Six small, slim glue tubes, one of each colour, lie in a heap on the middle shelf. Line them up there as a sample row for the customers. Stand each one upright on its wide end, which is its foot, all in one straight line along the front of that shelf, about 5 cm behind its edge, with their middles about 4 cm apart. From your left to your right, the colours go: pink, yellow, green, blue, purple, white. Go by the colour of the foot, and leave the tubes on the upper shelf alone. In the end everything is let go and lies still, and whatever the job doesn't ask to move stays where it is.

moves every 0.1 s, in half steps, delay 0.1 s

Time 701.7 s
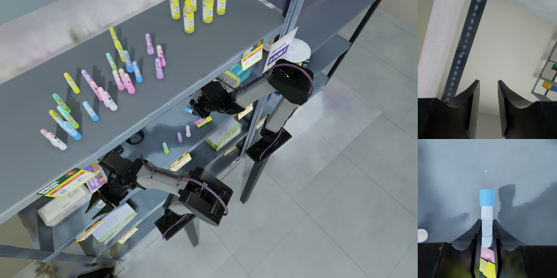C561 R477731411425556535539495592014 L403705291431556454571538441024

R493498487533468471490
R496504487533468468490
R498506487535468467490
R496506487535468467490
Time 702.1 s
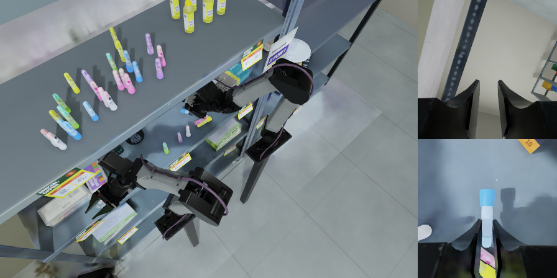C561 R474728408425559530522479595014 L403705291431556454571538441024

R498510487535468467490
R500514489535468464490
R501518487535468464490
R501520487535468464490
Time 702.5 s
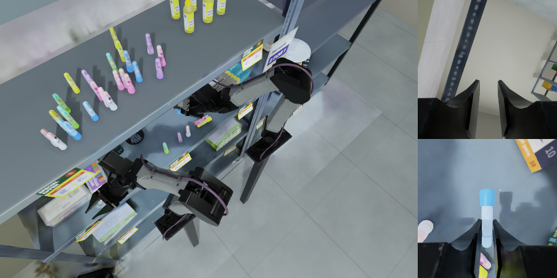C561 R470725404426562527503463593014 L403705291431556454571538441024

R501520487535468464490
R501518487536468463490
R501516487536468463490
R501516487536468463490
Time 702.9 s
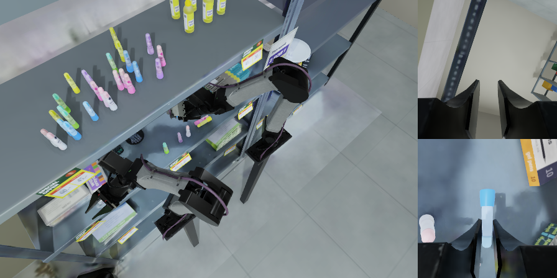C561 R468723401429566525483450585014 L403705291431556454571538441024

R503516489536468463490
R504518490536468463490
R505518489536468463490
R504518487538468464490
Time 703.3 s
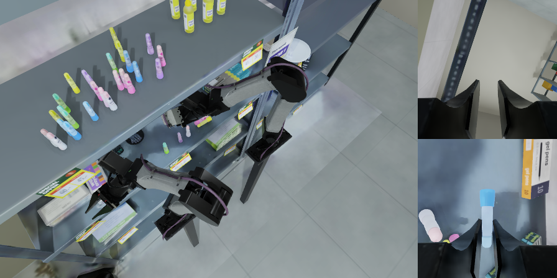C561 R465721397433570524464441572014 L403705291431556454571538441024

R504518487538468464490
R504518487538468464490
R504516487538468464490
R504516487538468464490
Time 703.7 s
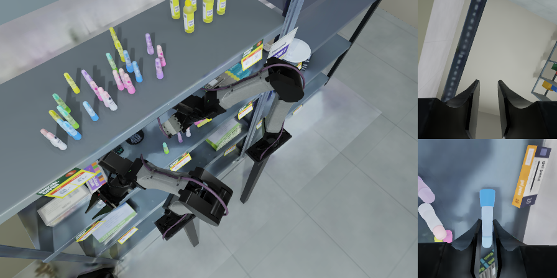C561 R463719393437574524446436555014 L403705291431556454571538441024

R505516486537468461490
R505518486537468461490
R505518486537466461490
R507520487539466463490
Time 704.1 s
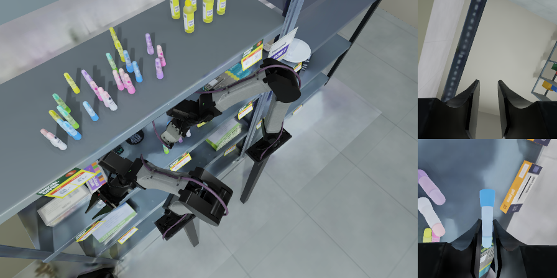C561 R461717389441577525432436536014 L403705291431556454571538441024

R508520486540466461490
R507518484540466461490
R507518484540466461490
R508518486540468461490
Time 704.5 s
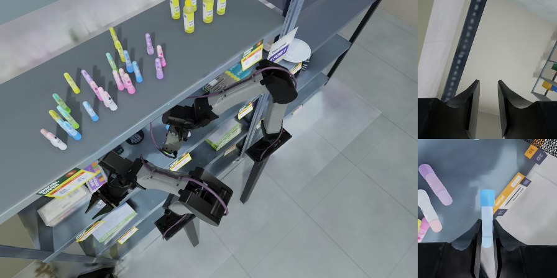C561 R459716384446580527420441513014 L403705291431556454571538441024

R510520484540468461490
R511522483540468461490
R514522483540466461490
R517522483542466460490
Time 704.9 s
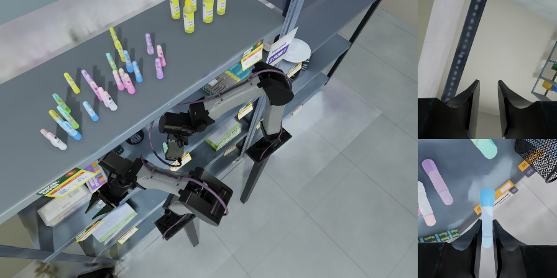C561 R458714379450581530414450492014 L403705291431556454571538441024

R517524483542466460490
R519526483542468460490
R524530484543468458490
R527530487543468458490
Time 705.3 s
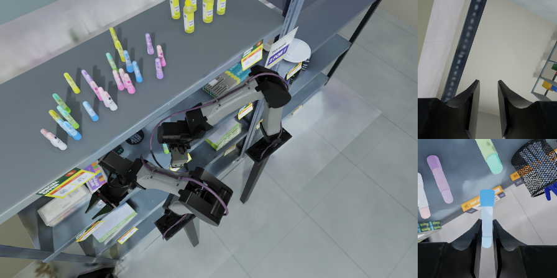C561 R457714373453582533412462471014 L403705291431556454571538441024

R527534487543468458490
R524536490542468460490
R514554494540472461490
R508568500536476465490
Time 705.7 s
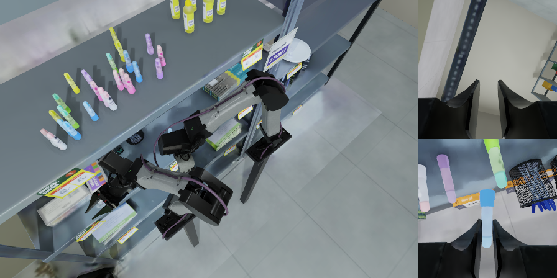C561 R459715368458582538415478453014 L403705291431556454571538441024

R507564507531482471490
R507558515525490477490
R507552521521494481490
R508554524517496483490
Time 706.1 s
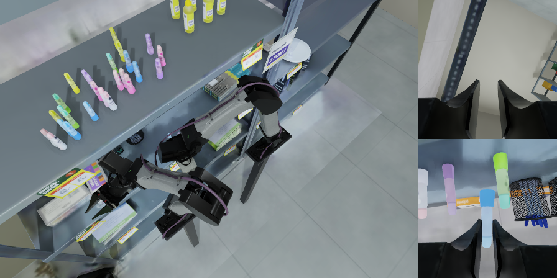C561 R458722367463583542417490445014 L403705291431556454571538441024

R508554524515498484490
R507548521514498486490
R512550522514500486490
R515550522514500486490
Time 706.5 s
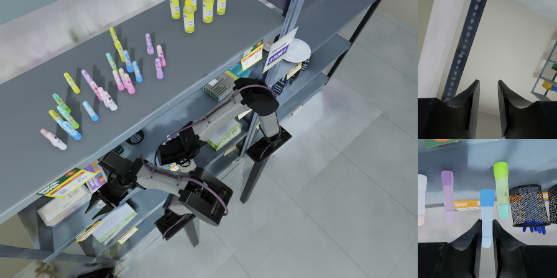C561 R458724367464583543418493444014 L403705291431556454571538441024

R517552522514500486490
R519554524514500486490
R522552524514500486490
R523550525514500486490
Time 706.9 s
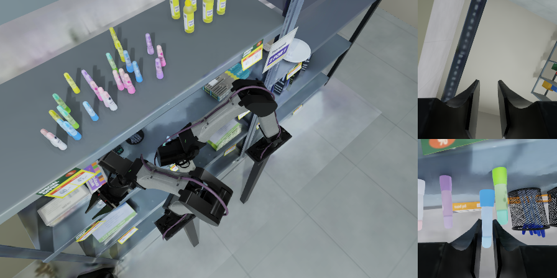C561 R457726367464583543418493444014 L403705291431556454571538441024

R522544524514500486490
R522542524514500486490
R522540524514500486490
R522542524514500486490
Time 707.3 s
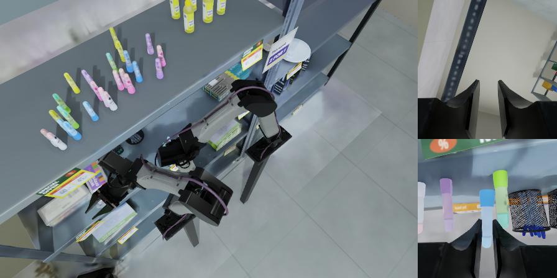C561 R457727367464583543418493444014 L403705291431556454571538441024

R520534522512500487490
R512518517508500491490
R503502508
hold
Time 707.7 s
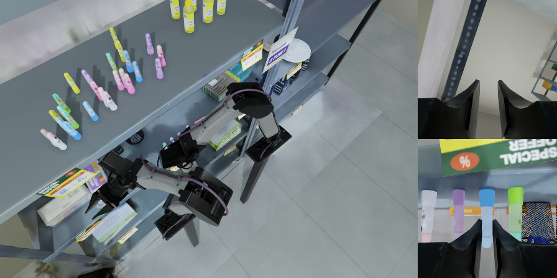C561 R460732370469582547418501443014 L403705291431556454571538441024

hold
hold
hold
R501500499500500500514
R500500497500500500512
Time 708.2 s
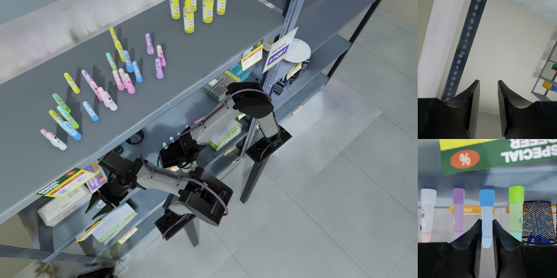C561 R460732370468582548418501443014 L403705291431556454571538441024

R501500499500500500509
hold
hold
hold
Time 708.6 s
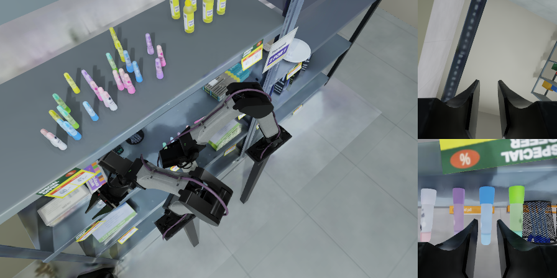C561 R460732370468582548418501443025 L403705291431556454571538441024

R521492484500504500500 L509518522513506496500
R541484472501510499500 L518536548524510490500
R542482477501510499500 L516538546525510488500
R555470492501514501500 L520542563531514485500
R561456514499518507500 L521544573534516485500
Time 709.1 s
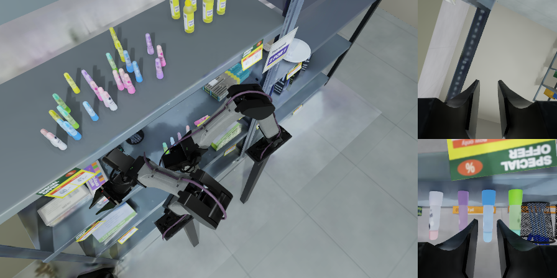C561 R463732366469582549417502445025 L405707296431560460570540440024

R560450524499518510500 L520540572531516485500
R564448540500520511500 L523542575532516484500
R565456554500522511500 L525540575532516481500
R569464564500522508500 L528540577532516481500
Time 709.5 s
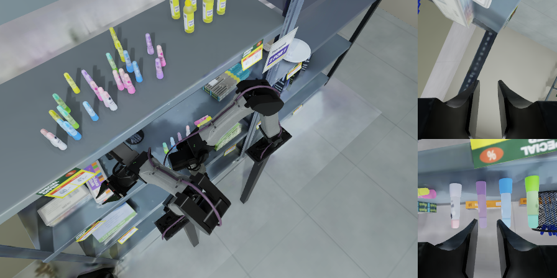C561 R470727369469581550413497451025 L407710306430567474566545439024

R569466572500524508500 L534540583532518478500
R568466577502526510500 L537540583534516477500
R565468574502526510500 L538538581532516475500
R566472572502526510500 L541534584532516475500
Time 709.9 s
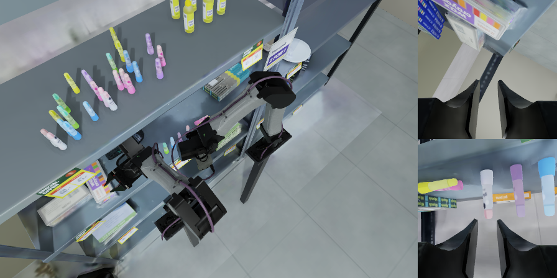C561 R480724380471579554408493461025 L410713318433573491562550439024

R568474574500528511500 L545534585531516474500
R569476572502526510500 L545532585531516474500
R569478569502526513500 L548530585531514474500
R571480568502526513500 L552528587529514473500
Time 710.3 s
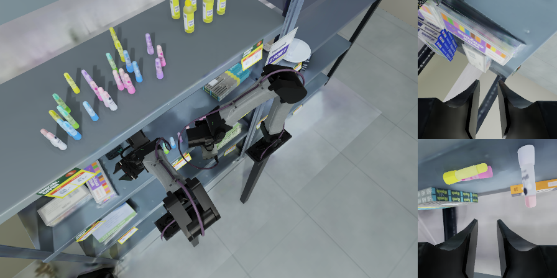C561 R489721391475578558404489473025 L415716330438578507560553440024

R568480565502526513500 L554524588529516473500
R565480565503528514500 L557522588531516471500
R565482562503528514500 L560520588532514473500
R566484561503528514500 L560516591532514473500
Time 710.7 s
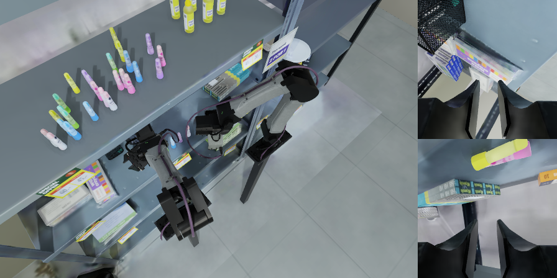C561 R499719402480576562402485486025 L422717342447582522560554441024

R568484560503528517500 L560512597533516471500
R568484557503528517500 L561506601535516472500
R566484555506526517500 L563504602535516472500
R563484553506526517500 L568502602536516471500
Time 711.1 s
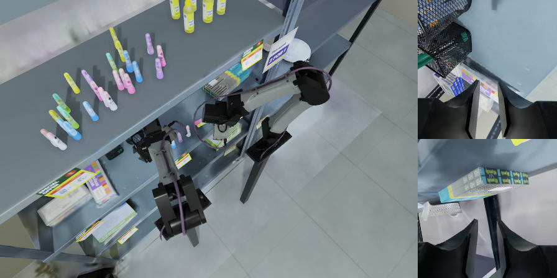C561 R511718412487574566402480502025 L430718353457583535560555442024

R563484550506526517500 L570500601535516470500
R560484547506524517500 L571496602535516470500
R560484544509524517500 L575494600535516470500
R559486540509524517500 L578492600533518468500
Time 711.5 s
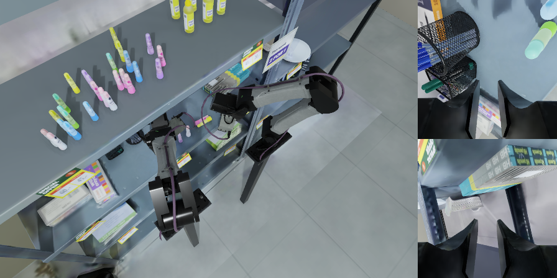C561 R523717421493572569405474518025 L439718365468582547561556444024

R557486539509524517500 L580490596533518468500
R557486536510524518500 L582488596532518467500
R556486534510524518500 L587486595532518467500
R553486532512522517500 L588486593529518467500
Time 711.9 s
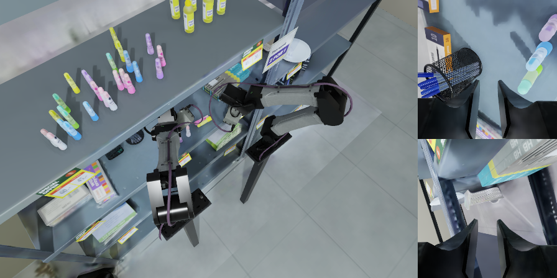C561 R535716427501569572411468532025 L449718376481579558562556445024

R553486529512522517500 L591486590529520467500
R551486525512522517500 L592484589528520466500
R549488525510522518500 L595484586526522464500
R548488522512522520500 L601490583523522461500
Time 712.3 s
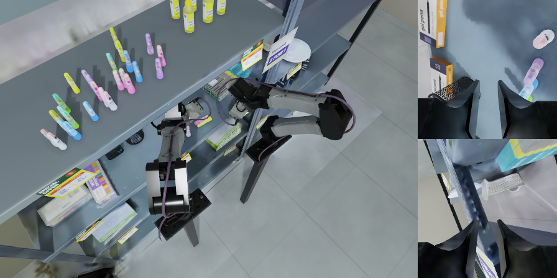C561 R546714431509566575419462544025 L459717386494575566564554445024

R550488520512522520500 L605496579519524460500
R546488519513520521500 L606502572516524460500
R546488516513520521500 L606514563511524460500
R547488515514520520500 L606526555508524460500
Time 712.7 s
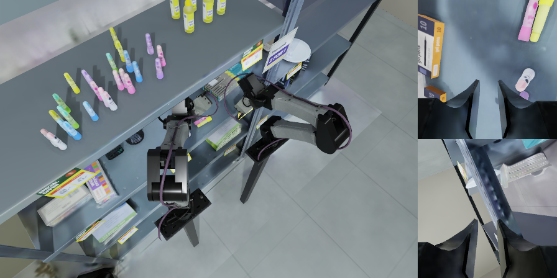C561 R559713434521563575431455557025 L473719395511571569566547441024

R546488513514518520500 L603532546504524462500
R538488512516516518500 L593532537501522465500
R528486511516512518500 L581526531502520469500
R517488511516508515500 L571520527502518472500
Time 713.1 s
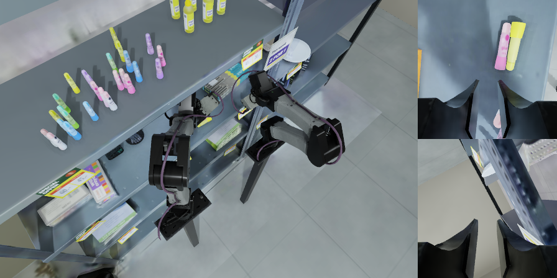C561 R569712434529560574442449563025 L482726398523572566566538435024

R513488512514506514500 L563516524502516474500
R504488513513502512500 L554510522502514477500
R496488513513498512500 L550508520502512480500
R488488513513494512500 L547506518504512482500
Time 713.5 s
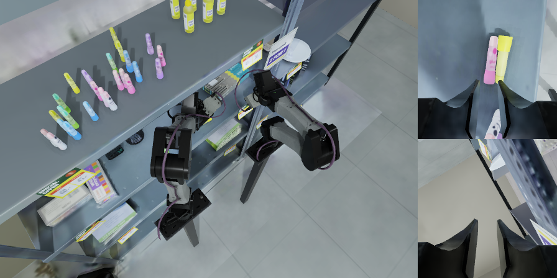C561 R574712433533559573447447566025 L487729400530572563566533432024

R485488513512494511500 L548508516504512482500
R486488512512494511500 L547510515501512482500
R486490512510494510500 L546512513501512482500
R486490512510494510500 L547512512501512482500
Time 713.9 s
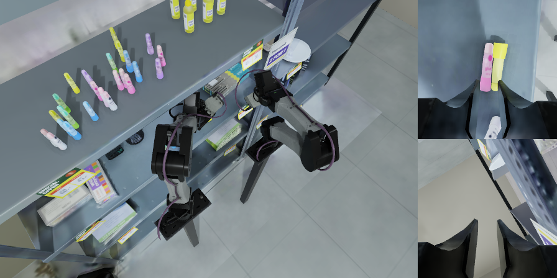C561 R573711434532559574448446566025 L489731400532571562565531431024

R489490512509496508500 L541506512503510483500
R493494507506496506500 L537502511504510484500
R496496504 L534500511503508486500
L531500511503508486500
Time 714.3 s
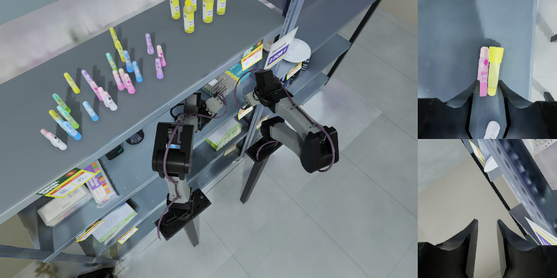C561 R572710435528557577448442563025 L490732401534571561565529430024

L531502508503508486500
L531502508503508486500
L527500507503508489500
L520498505503506491500
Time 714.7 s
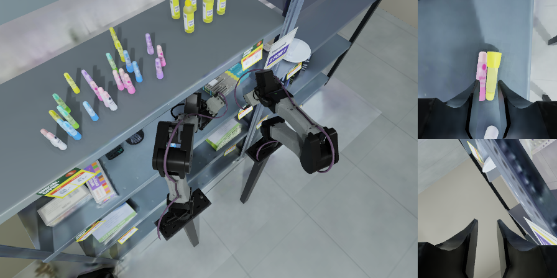C561 R572710435527557577448441562025 L493732401537570561565527429024

L511498503501504496500
L504500501
hold
hold
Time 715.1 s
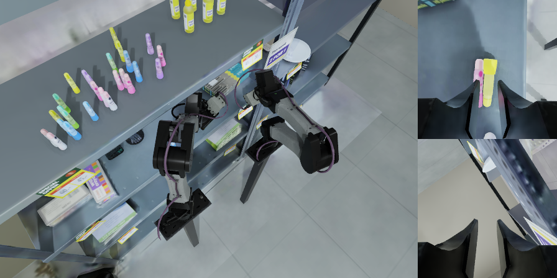C561 R572710435527557577448441562025 L495732402541568561564526428024

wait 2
L500512500
L501524499
L501526499
L499524496
L496522493
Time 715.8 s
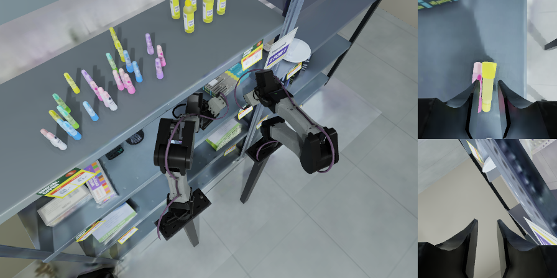C561 R572710435527557577448441562025 L495734403541568561564526427024

L496524490
L494528486
L493530485494498503500
L493532482493498502500
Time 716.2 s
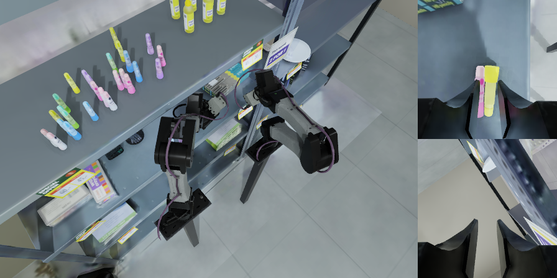C561 R572710435527557577448441562025 L496735405542566562564527428024

L493532482493498502500
L493528482493498502500
L494524480493498502500
L493522479494498503500
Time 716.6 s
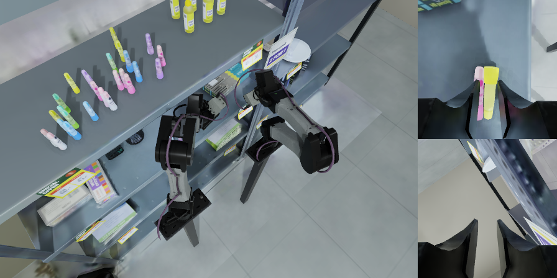C561 R572710435527557577448441562025 L496736405542567562564527428024

L493522479494498503500
L493522479494498503500
L493522479493498502476
L493520479492498503476
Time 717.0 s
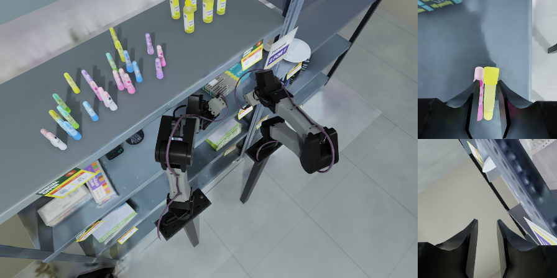C561 R572710435527557577448441562025 L496736405542566563564528428019

L493520479490498502486
L494522477489498503487
L494522477489498503488
L494520477489498503488
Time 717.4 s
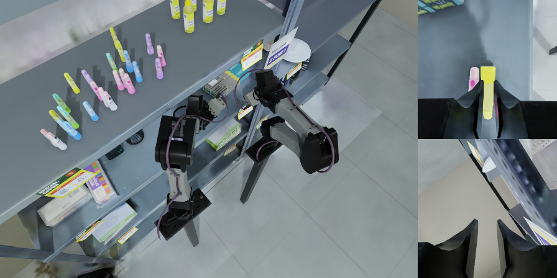C561 R572710435527557577448441562025 L496736405542565564564529429013

L494514480489498503490
L494510480489498503490
L495502479490500502490
L495492479490500502490
L497480480490498502490
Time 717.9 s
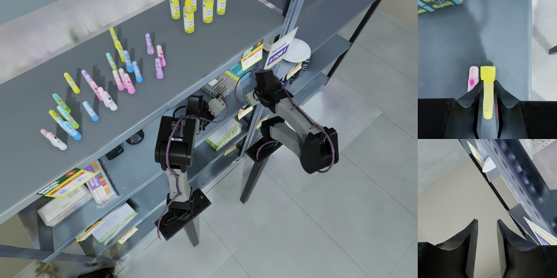C561 R572710435527557577448441562025 L496736404542565563564529428013

L500468483493500502490
L500470492
L500470503
L500474511503500500494
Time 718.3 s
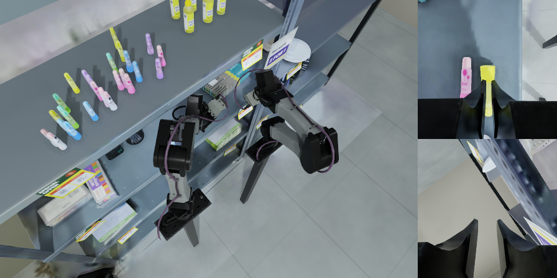C561 R572710435527557577448441562025 L495735400541569559564525427003

L500476517
L502476518506500500500
L502474518506500500500
L502476518507500501500
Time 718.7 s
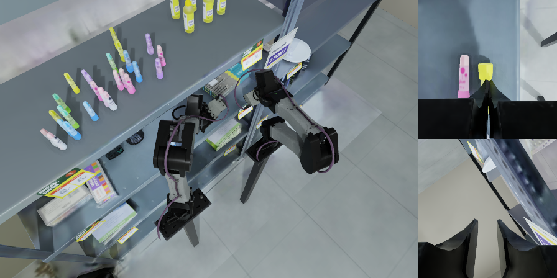C561 R572710435527557577448441562025 L495735399541570558564524427000

L502476518508500500500
L502476521511500500500
L502476521511500500500
L502478521511500500500
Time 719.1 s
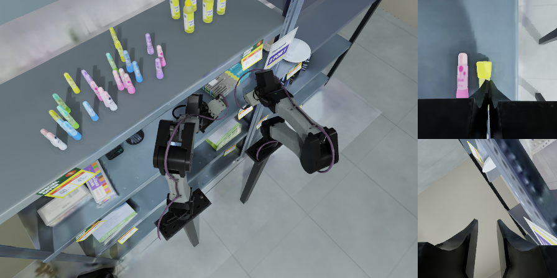C561 R572710435527557577448441562025 L495735399541572557564522426000

L503478520511500500500
L505480518510500498500
L505482515510500498500
L504482513508500497500
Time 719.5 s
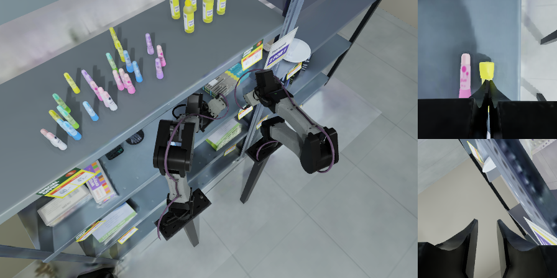C561 R572710435527557577448441562025 L495734400540571558564523427000

L504486513507500498500
L504490510507500498500
L502494507
hold
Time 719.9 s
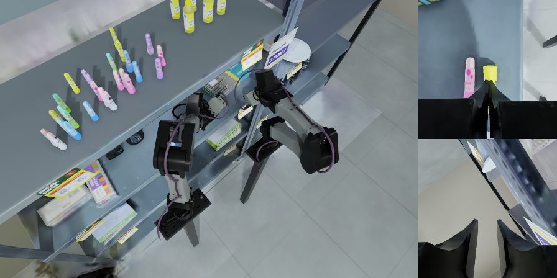C561 R572710435527557577448441562025 L495733401540569560564526427000

hold
L500502497
L499504496
L499504496
L499504496
L499504496
L499504496
L500504494
L501504496
L496504490491490497500
L490506485486480495500
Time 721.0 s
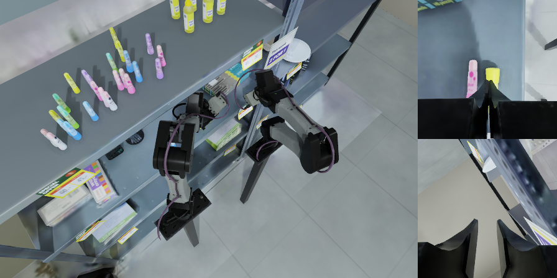C561 R572710435527557577448441562025 L495732402541568561564526428000

L487504482483476495500
L486506480480472495500
L486506480477468495500
L484512485477468495534
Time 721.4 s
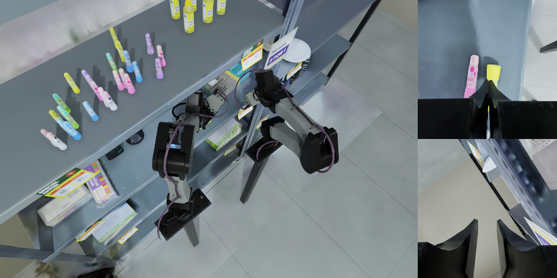C561 R572710435527557577448441562025 L494731401536569562573521435000

L484510490477468495534
L489506495484478496524
L493506496487486499500
L494510494489492500500
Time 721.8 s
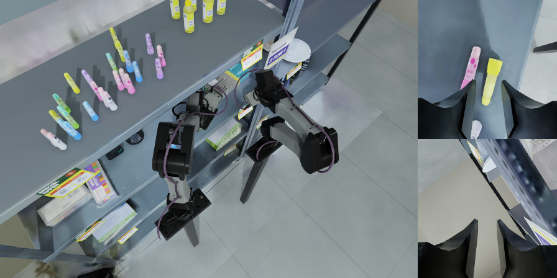C561 R572710435527557577448441562025 L492731400531572562581514443033

L496508496490496502500
L497508497492498503500
L497508497493498502500
L497510494493498502500
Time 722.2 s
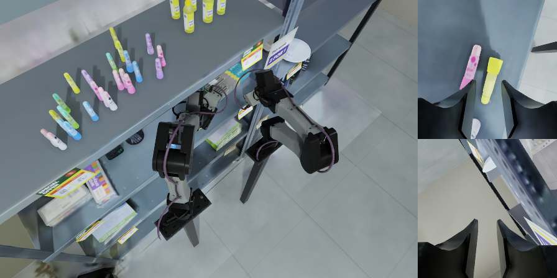C561 R572710435527557577448441562025 L492731400530573562582513445033

L497512494493498502500
L499512496
L500510497
L500508497
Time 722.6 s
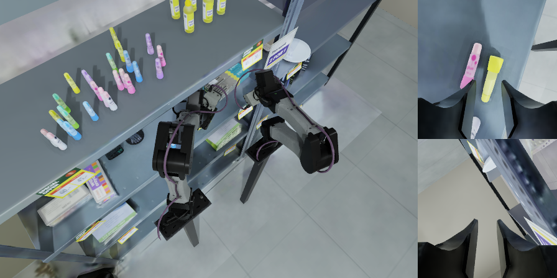C561 R572710435527557577448441562025 L492732400529574561583513446033

L501504499
hold
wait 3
L504514501
L506528503
